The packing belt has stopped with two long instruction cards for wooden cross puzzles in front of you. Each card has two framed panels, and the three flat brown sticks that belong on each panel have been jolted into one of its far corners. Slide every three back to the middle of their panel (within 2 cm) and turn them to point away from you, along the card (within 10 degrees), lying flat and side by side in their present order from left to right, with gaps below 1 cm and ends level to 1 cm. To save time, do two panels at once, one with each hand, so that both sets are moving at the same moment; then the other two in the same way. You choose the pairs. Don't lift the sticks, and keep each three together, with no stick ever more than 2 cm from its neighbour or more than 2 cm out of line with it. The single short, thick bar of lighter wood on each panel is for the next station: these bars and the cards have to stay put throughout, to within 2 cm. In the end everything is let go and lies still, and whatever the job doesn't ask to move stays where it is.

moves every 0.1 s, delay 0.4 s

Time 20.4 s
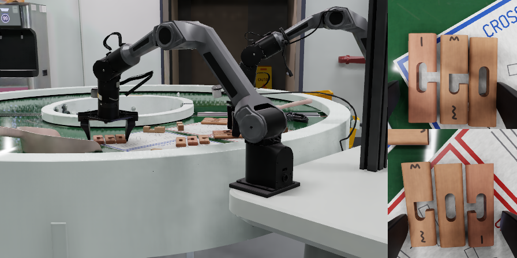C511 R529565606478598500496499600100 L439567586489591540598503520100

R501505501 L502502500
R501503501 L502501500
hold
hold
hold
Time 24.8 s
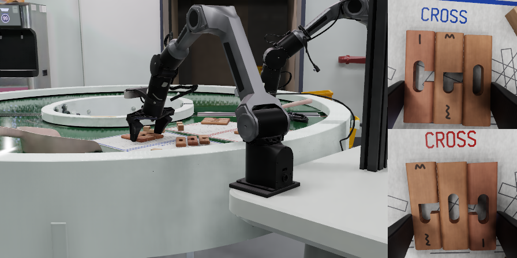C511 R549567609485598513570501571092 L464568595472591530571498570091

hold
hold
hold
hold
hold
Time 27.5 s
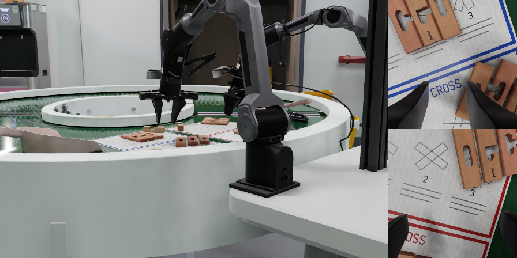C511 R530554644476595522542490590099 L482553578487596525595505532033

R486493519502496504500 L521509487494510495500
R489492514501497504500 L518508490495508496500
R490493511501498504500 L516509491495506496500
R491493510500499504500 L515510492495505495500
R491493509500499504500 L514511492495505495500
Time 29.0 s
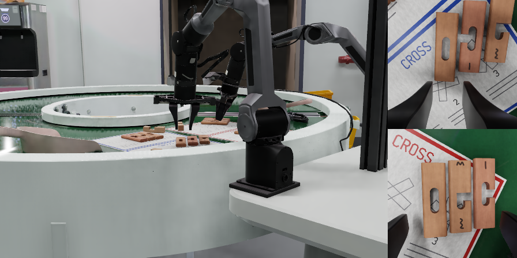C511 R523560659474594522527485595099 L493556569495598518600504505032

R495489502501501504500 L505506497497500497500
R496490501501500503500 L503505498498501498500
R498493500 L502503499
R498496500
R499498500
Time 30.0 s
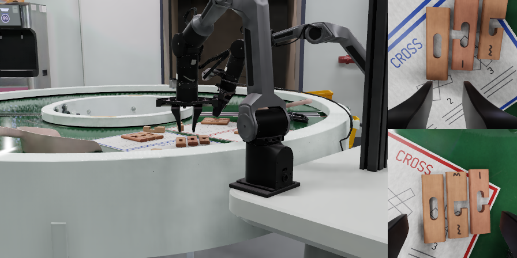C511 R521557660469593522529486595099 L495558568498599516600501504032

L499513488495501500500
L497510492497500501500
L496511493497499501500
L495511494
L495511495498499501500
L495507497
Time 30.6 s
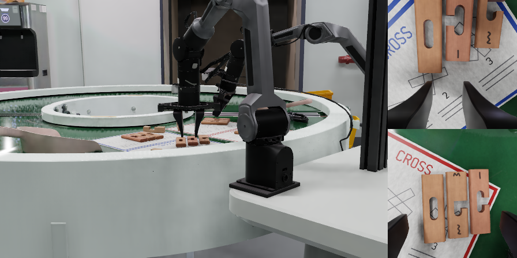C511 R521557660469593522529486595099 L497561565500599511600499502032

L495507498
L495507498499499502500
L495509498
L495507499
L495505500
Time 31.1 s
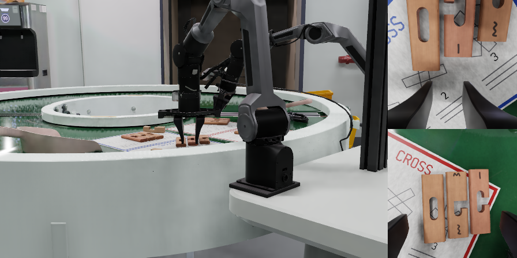C511 R521557660469593522529486595099 L497565563501600509600499501032

L495505500
L495503500
L496502499
L496501499
L496501499
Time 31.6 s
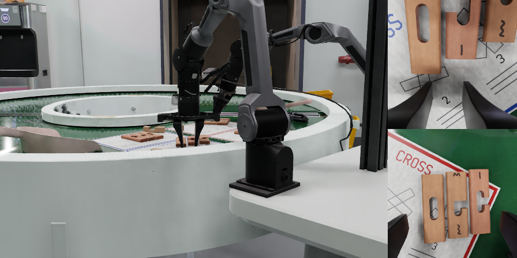C511 R521557660469593522529486595099 L497567563500600508600500502032

L496501499
L496500499
L497500499
L498500499
hold
hold
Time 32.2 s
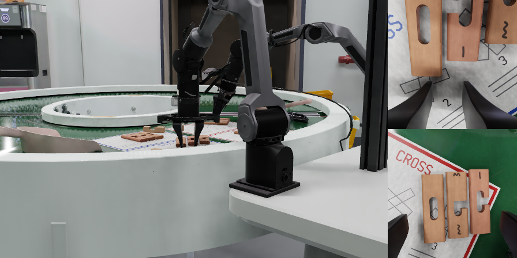C511 R521557660469593522529486595099 L496568563500600508600500502032

hold
L499500503
L499500506
L498499511
L497497515
L498498516
L500497516
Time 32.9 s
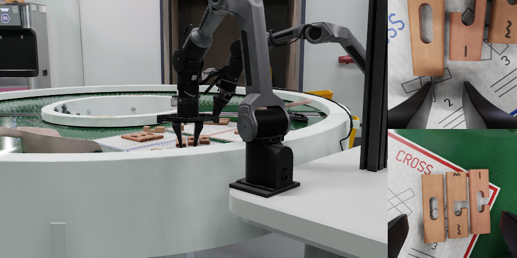C511 R521557660469593522529486595099 L496568563499600507600501502032

L501497516
L501497516
L502497514
L502497511
L502497508
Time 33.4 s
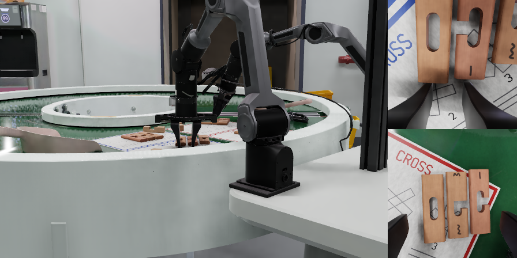C511 R521557660469593522529486595099 L495568569499600508600501503032

L502498507
L501498505
L502497504
L502491504
L502484504
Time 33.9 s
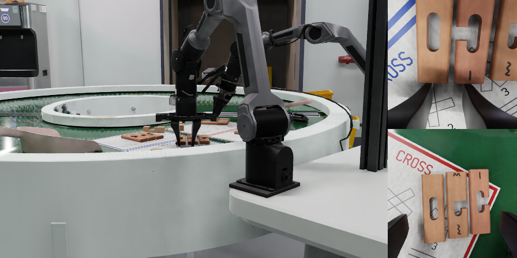C511 R521557660469593522529486595099 L495568571499600507600501503032

L503479505
L504476507502501501500
L508474514505501505540
L511474520508501508540
L511479522508501508540
L509484520508501507535
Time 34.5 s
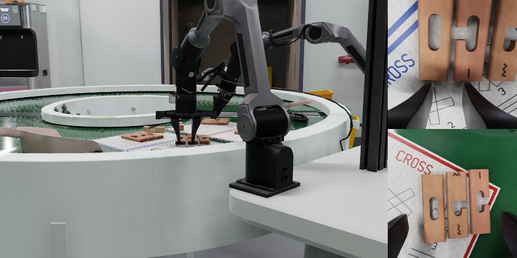C511 R521557660469593522529486595099 L495565572499600507600501503032

L506488516507500506522
L505489514506500505508
L504492512506501505500
L504494511506501504500
L504495512506501504500
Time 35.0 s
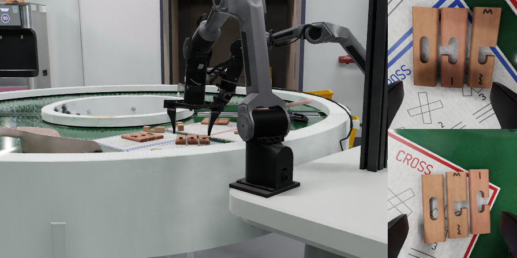C511 R521557660469593522529486595099 L499560579491599514600509504099

L504494512505501504500
L502493509504501504500
L501493507504501503500
L500494505503501502500
L500493505503501501500
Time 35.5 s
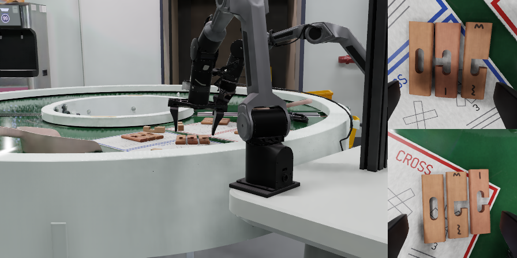C511 R521557660469593522529486595099 L501561581487598518599513504099

L500493505503501501500
L500493505503502502500
L500493505503502502500
L500495504
L500497502
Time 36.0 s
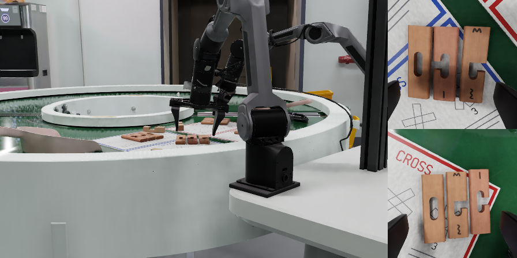C511 R521557660469593522529486595099 L501561582486597518599513504099

hold
hold
hold
hold
R501505500500498499500 L500504501
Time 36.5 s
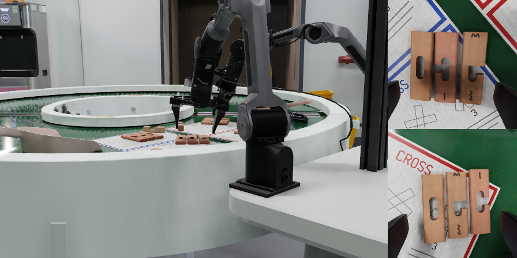C511 R521557660469592522528486595099 L501559583485597521599515503099

R501510501500495497500 L501508501
R501517501500495497500 L501514500
R501523502499496497500 L501519499
R501525502499498497500 L501521499
R502524501499499497500 L501519499
R503521501 L500514499
R503517501 L500511499
R504514502 L498508499
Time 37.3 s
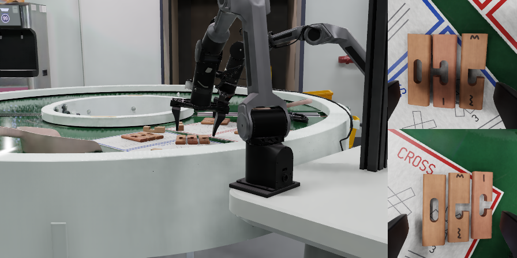C511 R521561660469593521523485596099 L501563583485596522599515502099

R504512504 L496507498499498499500
R505510506 L494506498499497499500
R506509507 L492505498
R505508508 L491504498
R504507507 L490503499
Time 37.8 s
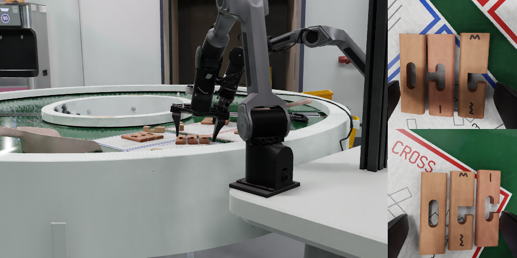C511 R521564660470593521522485596099 L501565584485596522599515502099

R503508505496501499500 L492504500499499497500
R503509503494501500500 L494504501500499494500
R503510501491500500500 L496505500500499492500
R504510500490500499500 L498506499499499490500
R505508499490500499500 L500505499499499490500
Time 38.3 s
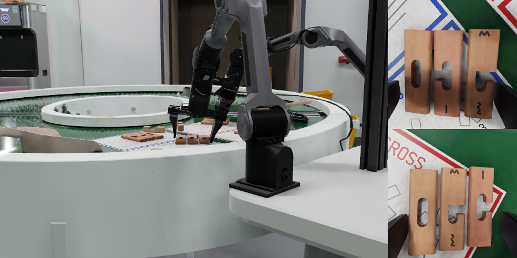C511 R522565663470593521522486596099 L499566583485596521599515502099

R505506497490500499500 L501504499499499490500
R504506496492500499500 L501502499499498492500
R504506496494500498500 L501501499499498495500
R504507496496500498500 L502501499499498496500
R504507496497500498500 L501502499499498497500
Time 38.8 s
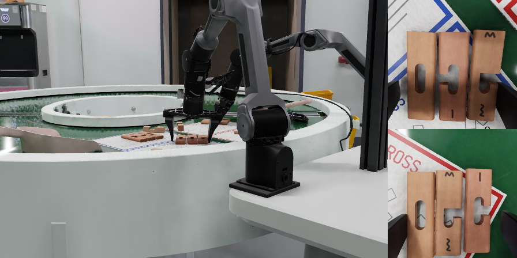C511 R521566664467594512523496597099 L498568583494597522600505501099

R504507496497500498500 L501502499499498497500
R504507496497500498500
R504507497497500498500
R503506497
R502504498
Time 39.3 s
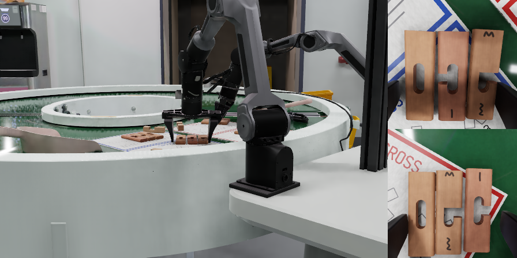C511 R521565664466594510523498597099 L498568583498598521600502502099

R501501499
hold
hold
hold
hold
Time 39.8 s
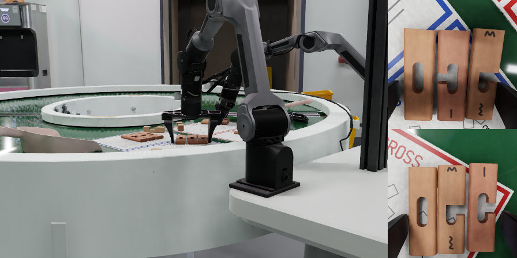C511 R522567663468594507523500597099 L498568583499598521600501503099

R500500500500500500484 L500500500500500500484
R500500500500500500484 L500500500500500500484
R500500500500500500492 L500500500500500500491
hold
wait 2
R499500497 L500500499500499500507
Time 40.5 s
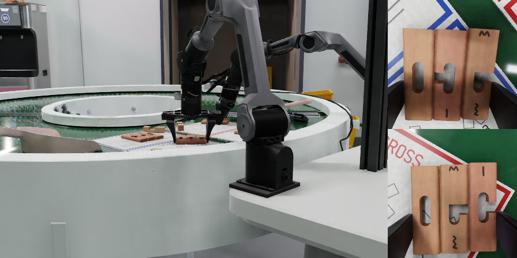C511 R522567663468594507523500597086 L498568583499598521600501503086

R498501493 L500500497501497500500
R496502486500502500500 L499501493500494500500
R494503479500504500500 L499502489500490500500
R492503471500508500500 L498503483500485500500
R490503464499511500500 L497504478500482500500
R490502465499513500500 L496504475500480500500
R491503469499515500500 L496503474500480500500
R492502475500516500500 L496504474499480500500
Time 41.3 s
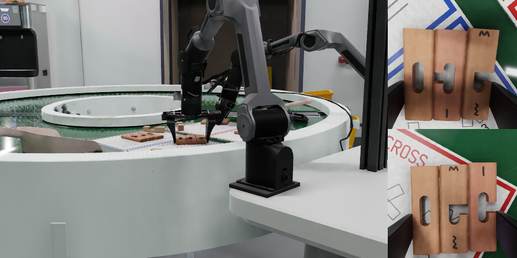C511 R522567660468594508527500596086 L498568581497598521599500511086

R494502478500516500500 L496504475499480500500
R494502480500515500500 L496504475499480500500
R495502481500515500500 L496504475500481500500
R497502486500510500500 L497504482500486500500
R498502489501509500500 L498503484500488500500
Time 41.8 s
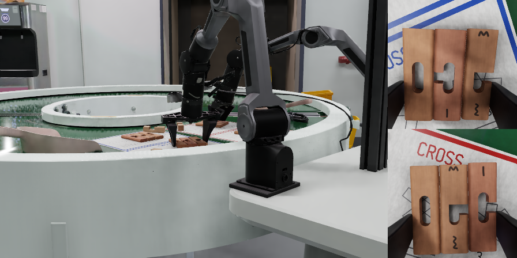C511 R518567648471595514546501589086 L497568572492598520593500538086

R499502490501508499500 L498503485499489500500
R499502491501508499500 L498504485499489500500
R500502492501507499500 L497504488499492501500
R499502493501506499500 L498503488499492501500
R499501493501506499500 L498503488499492501500
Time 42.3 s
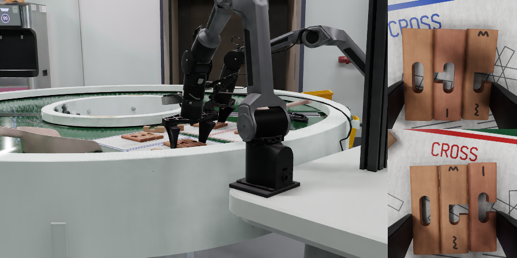C511 R516567643472594518560502580086 L496568566489598518582499557086

R499501494502505499500 L498503489499493501500
R499501496502504498500 L498502490499494501500
R499501497502504499500 L498502491499495501500
R499501499502502499500 L498502493
R499501501503501499500 L498503495
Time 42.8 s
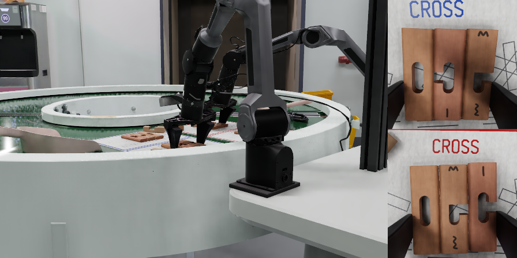C511 R516567639474595519567503574086 L495568562487598516575499566086

R500501501503500499500 L499503496
R500501501503499499500 L499503496
R500501501503499499514 L499503496499501501514
R500501502502499499514 L500503497500501501514
R500501502502500499508 L500502499500501500509
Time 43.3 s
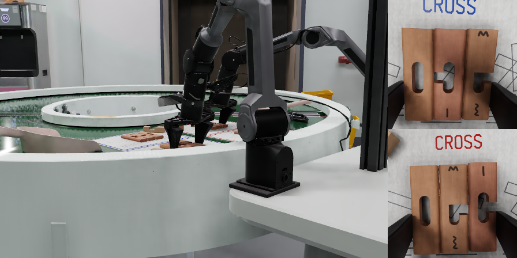C511 R515567638475595520570503572086 L495568561486598516572499570086

hold
R499498501
R499498501
hold
hold
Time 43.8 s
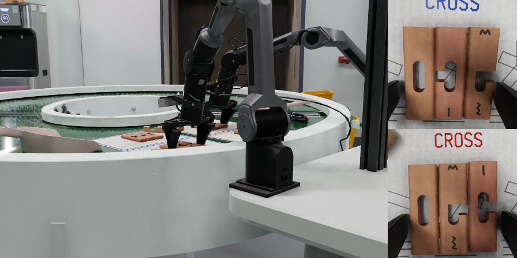C511 R516568638476595522569501572099 L495568560485598515572500569099

hold
hold
R500495499 L501496500
R500490499 L502491501
R502480497 L504480499
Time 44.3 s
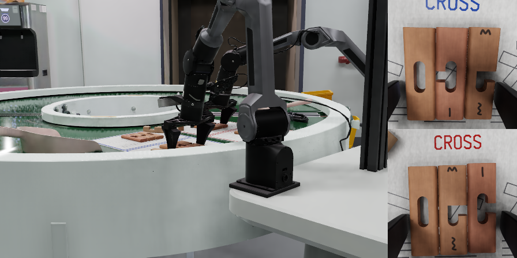C511 R515567639476595522569501572099 L495568560485598515573500569099

R504471495 L505470497
R509462491 L509462493
R513455487 L513458489
R514459486 L515463488
R515469486 L515469488
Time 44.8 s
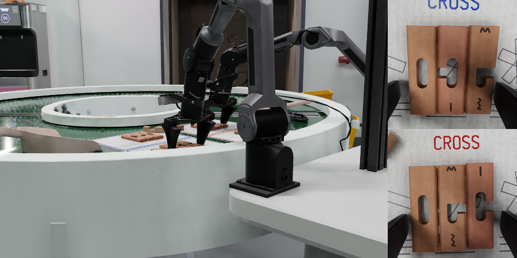C511 R516564638478595522570500572099 L495564559485598515572500569099

R513481489 L512479491
R510489492 L510486494
R507495495 L506492498
R504498497 L504496500
R503500498 L503498501
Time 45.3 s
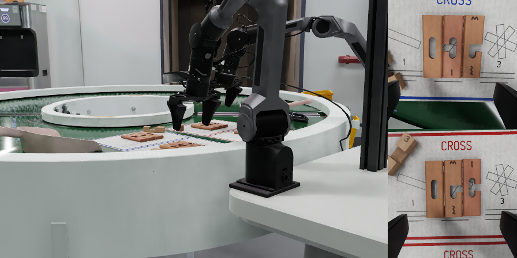C511 R520549634476594523569500572099 L499551554485598515573500569099

R503500499 L502498501
R502500499 L502498501
R502500499 L502498501
R502500499 L502498501
L501498501
hold
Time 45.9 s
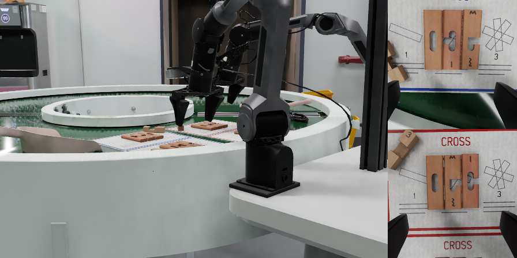C511 R521548633476594523569500572099 L500549554485598515573500569099

hold
hold
hold
hold
hold
